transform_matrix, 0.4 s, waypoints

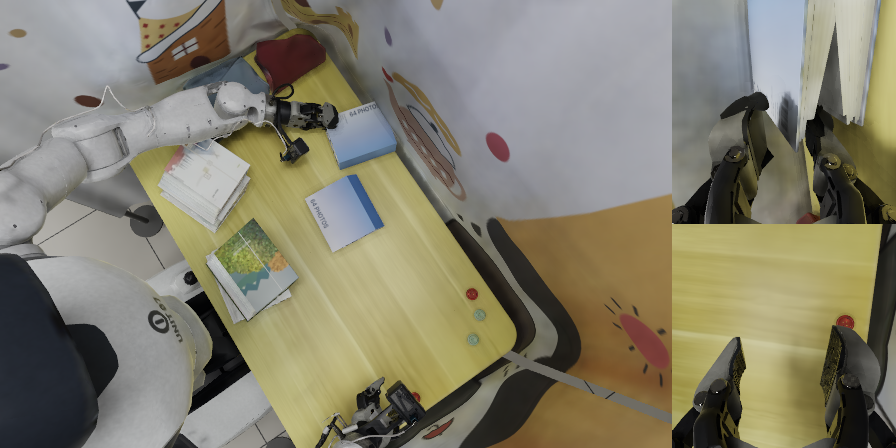R 336 -323 164, 66 13 -74, 13 -99 -6, 61. L 574 270 55, 78 -52 -35, -33 14 -93, 27. Camera 348 -95 1086, 9 13 -99, 84 -54 0
right matrix: 0.743 0.129 0.657 0.336 0.054 -0.990 0.133 -0.323 0.667 -0.063 -0.742 0.164; gripper: 0.061
left matrix: -0.533 -0.335 0.777 0.574 -0.843 0.135 -0.520 0.270 0.069 -0.933 -0.354 0.055; gripper: 0.027

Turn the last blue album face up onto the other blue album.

right matrix: 0.751 0.125 0.649 0.336 0.053 -0.990 0.130 -0.323 0.658 -0.063 -0.750 0.164; gripper: 0.060
left matrix: -0.463 -0.441 0.769 0.575 -0.862 0.020 -0.507 0.269 0.208 -0.897 -0.389 0.071; gripper: 0.000
